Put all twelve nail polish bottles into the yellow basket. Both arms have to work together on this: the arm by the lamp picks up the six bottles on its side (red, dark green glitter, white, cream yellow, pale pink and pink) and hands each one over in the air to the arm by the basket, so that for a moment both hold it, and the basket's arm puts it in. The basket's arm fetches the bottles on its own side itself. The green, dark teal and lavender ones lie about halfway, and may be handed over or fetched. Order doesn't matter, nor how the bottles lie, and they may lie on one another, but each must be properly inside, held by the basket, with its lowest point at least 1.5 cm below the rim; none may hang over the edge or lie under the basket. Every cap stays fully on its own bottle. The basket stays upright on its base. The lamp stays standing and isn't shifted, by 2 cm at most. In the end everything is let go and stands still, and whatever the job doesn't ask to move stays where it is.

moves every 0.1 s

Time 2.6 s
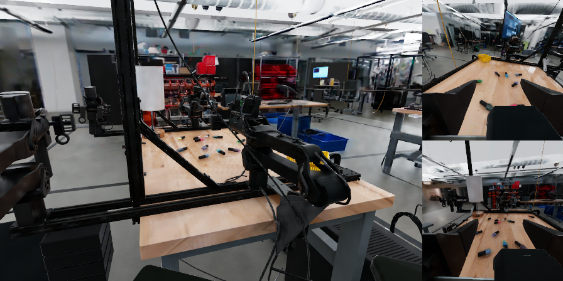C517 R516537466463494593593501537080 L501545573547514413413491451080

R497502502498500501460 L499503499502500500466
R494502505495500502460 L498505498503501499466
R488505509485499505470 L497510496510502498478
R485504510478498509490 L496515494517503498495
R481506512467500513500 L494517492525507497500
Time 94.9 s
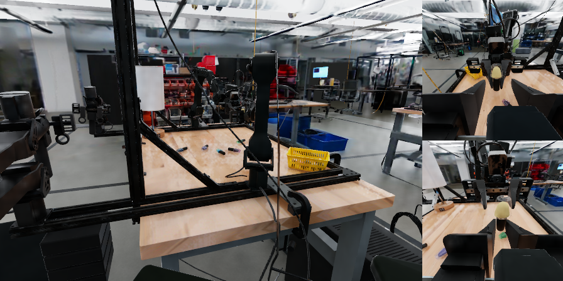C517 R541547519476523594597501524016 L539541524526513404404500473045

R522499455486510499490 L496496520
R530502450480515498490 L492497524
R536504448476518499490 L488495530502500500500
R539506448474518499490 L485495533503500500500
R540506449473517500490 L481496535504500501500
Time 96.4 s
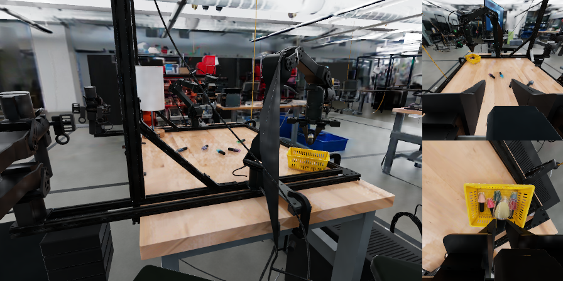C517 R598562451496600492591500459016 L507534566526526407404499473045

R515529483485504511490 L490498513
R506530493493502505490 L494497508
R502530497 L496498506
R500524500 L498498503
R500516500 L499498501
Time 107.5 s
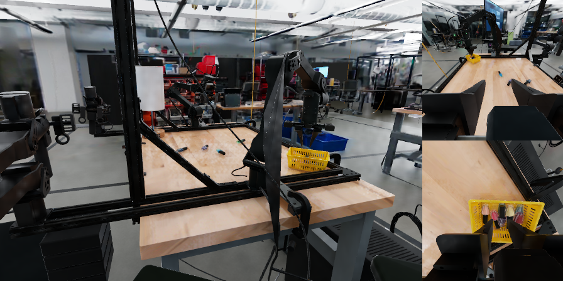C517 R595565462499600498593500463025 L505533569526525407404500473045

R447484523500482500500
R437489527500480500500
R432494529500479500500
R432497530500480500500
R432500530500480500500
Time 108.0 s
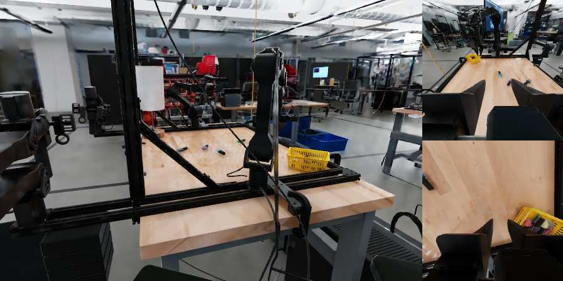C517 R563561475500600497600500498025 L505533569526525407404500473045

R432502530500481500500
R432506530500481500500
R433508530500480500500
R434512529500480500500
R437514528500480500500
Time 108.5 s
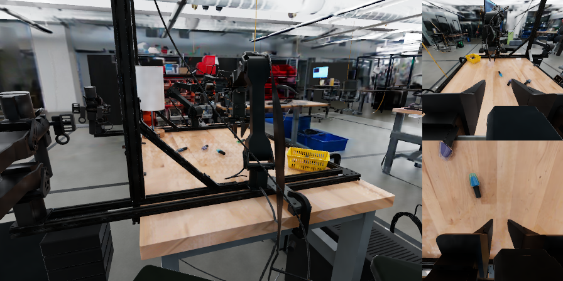C517 R530565488501600497595500532025 L505533569526525407404500473045

R449517523500483500500
R459517519500486500500
R478517511500491500500
R489514506500494500500
R497508502
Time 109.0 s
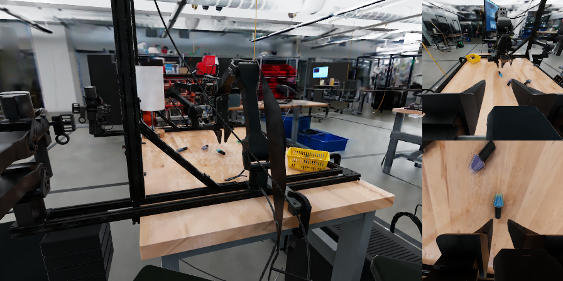C517 R515573494501600497587500548025 L505533569526525407404500473045

R499503500
hold
hold
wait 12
R501510499500501500513
R501520497500502500513
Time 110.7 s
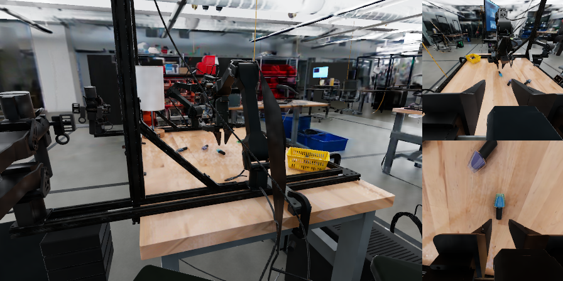C517 R515577493501600497587500548036 L505533569526525407404500473045

R501527498500501500509
R500528500
R501522499
R501514500
R500506500
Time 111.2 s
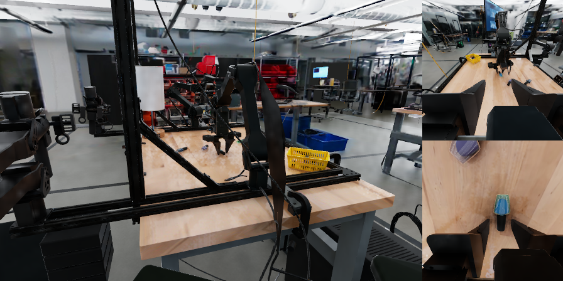C517 R516585493501600497588500548037 L505533569526525407404500473045

R499503500
hold
hold
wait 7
R501500500500501500462
R500499500499500500462
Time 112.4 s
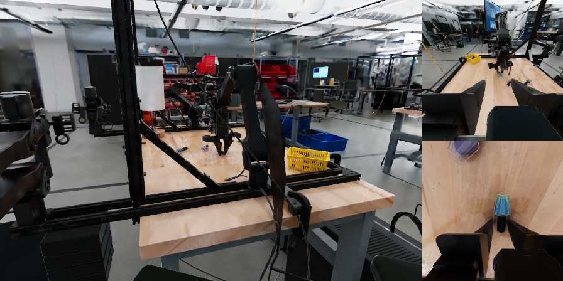C517 R515586493501600497588500548020 L505533569526525407404500473045

R500500500499500500475
R499500500500500500485
R501494499500501500485
R500486499500500500485
R503473499
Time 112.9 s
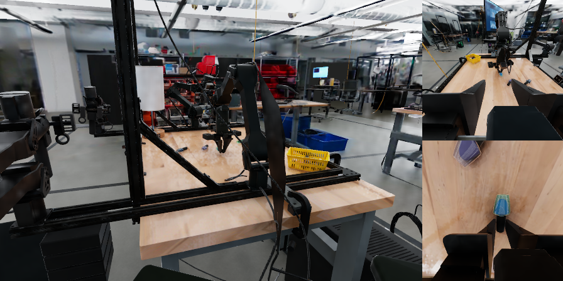C517 R515582493501600497588501548016 L505533569526525407404500473045

R506465497
R507471496
R506481497
R503492498
R501496500
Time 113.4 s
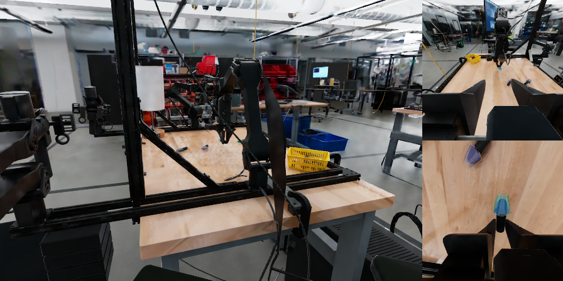C517 R518572492501600496588501548016 L505533569526525407404500473045

hold
hold
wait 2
R504496498500502500490
R508493495500504500490
R520487487500507500490
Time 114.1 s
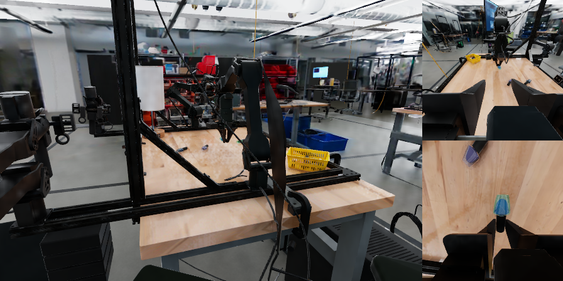C517 R520570491501600497589501545016 L505533569526525407404500473045

R531485482500510500490
R545481475500515500490
R553482469501519500490
R559485466501521500490
R561488464500521500490
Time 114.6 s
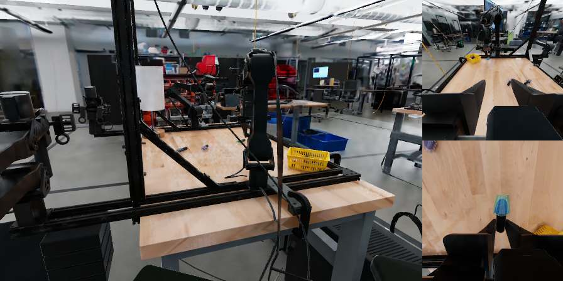C517 R545561478500600498599501516016 L505533569526525407404500473045

R561492463499522501490
R561495464500522500490
R560498464500522500490
R561501463500522500490
R557507465500522500490
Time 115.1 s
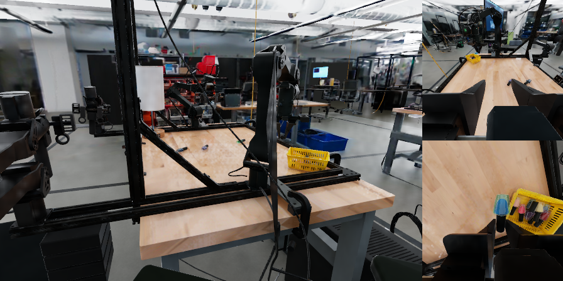C517 R576559462498600499598501478016 L505533569526525407404500473045

R553512468500522500490
R537520478500517500490
R525525485500513500490
R510529493500506500490
R503532498
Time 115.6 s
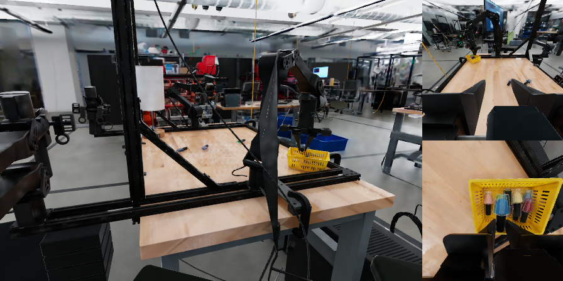C517 R591570454499600499590501457016 L505533569526525407404500473045

R499526500
R499518500
R500509500
R499503500
hold
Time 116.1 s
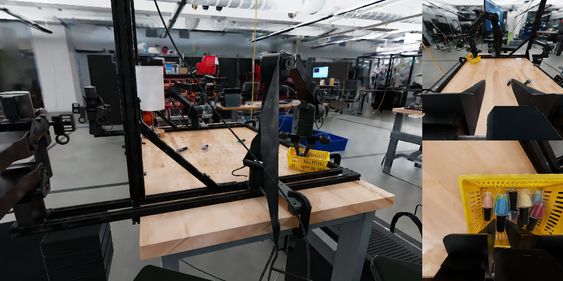C517 R591576454498600499590501457015 L505533569526525407404500473045

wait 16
R500500500500500500514
R500500499500500500509
R499501500500501501507
hold
R501494499
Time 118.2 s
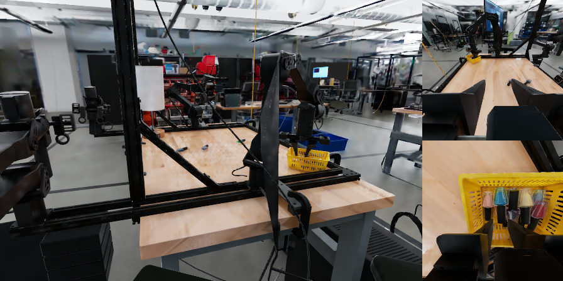C517 R590576454498600499590501457024 L505533569526525407404500473045

R500488500
R500478502
R500472503
R492474515500502497500
R485478527500503494500
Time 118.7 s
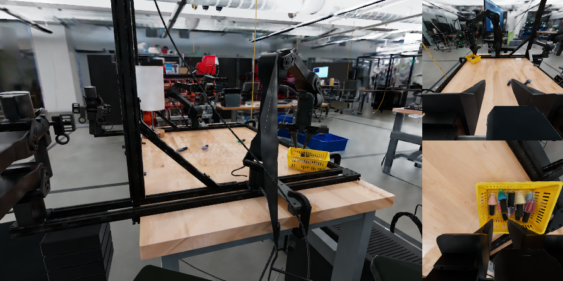C517 R588566457500600499590500456024 L505533569526525407404500473045

R475484545501505492500
R470487555501506492500
R467491561503506491500
R466495562504506492500
R466500563505506493500
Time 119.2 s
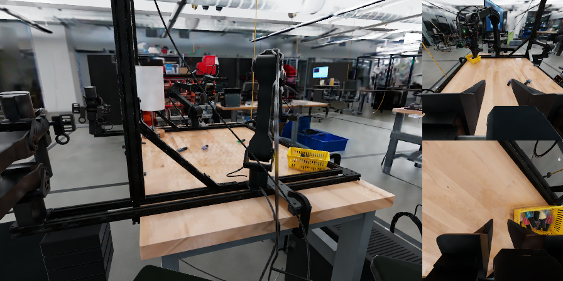C517 R572561485515599502584488448024 L505533569526525407404500473045

R466501563506506493500
R467503564508507493500
R466504564508506494500
R467505565510506495500
R468508564510506495500
